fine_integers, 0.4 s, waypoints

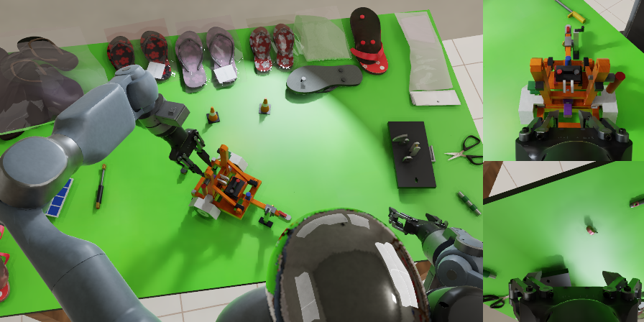R 294 -373 84, 67 -10 -74, 30 94 14, 91. L 489 96 103, -30 -40 -87, -79 62 -2, 31. Camera -38 104 1206, 43 -8 -90, -18 -98 0
29429,-37307,8414,4382,23628,261,9114,48895,9625,10292,11582,-23934,3336,3106

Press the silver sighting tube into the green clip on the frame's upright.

29549,-46748,7338,9737,23483,-1954,9152,48903,9623,10288,11582,-23947,3333,3152
